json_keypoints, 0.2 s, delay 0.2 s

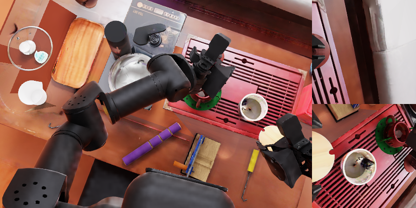R 302 -288 159, 35 35 -87, 71 -71 0, 85. L 540 -83 100, 64 -27 -72, -39 -92 0, 11. Camera 156 37 1252, 15 3 -99, 21 -98 0
{"right": {"points": [259.9, -329.8, 262.7, 265.3, -250.5, 158.5, 339.5, -325.1, 158.8]}, "left": {"points": [463.0, -50.0, 185.5, 534.0, -97.1, 99.6, 546.3, -68.4, 99.7]}}

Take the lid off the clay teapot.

{"right": {"points": [259.7, -329.8, 262.6, 270.0, -255.1, 158.4, 335.1, -320.7, 158.8]}, "left": {"points": [461.5, -51.6, 174.8, 534.4, -93.6, 88.6, 542.3, -75.2, 88.7]}}
